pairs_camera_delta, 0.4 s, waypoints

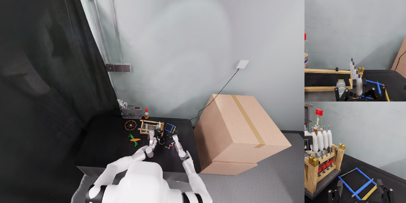R 208 325 1253, -24 -62 74, 93 -38 -1, 71. L 69 282 1227, 36 -66 66, 91 9 -40, 13. Camera 1213, 3 -69 -73

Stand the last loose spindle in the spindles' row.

R: position x=+0 y=+0 z=+0 grip=-1 | L: position x=+1 y=+5 z=+3 rotation rx=-0.7 ry=-0.3 rz=+0.6 grip=-13
